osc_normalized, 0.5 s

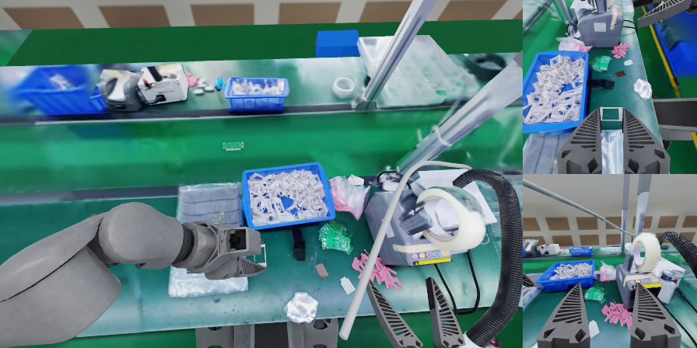R 306 -255 160, 94 1 -34, 0 -100 -2, 119. L 370 36 94, 3 -50 -87, -100 -6 0, 50. Camera 306 36 651, 46 -1 -89, -1 -100 1

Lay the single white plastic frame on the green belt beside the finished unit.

[0.000, 0.000, 0.000, 0.000, 0.000, 0.000, -0.98, 0.228, 0.352, 0.114, -0.005, -0.001, 0.297, 0.26]
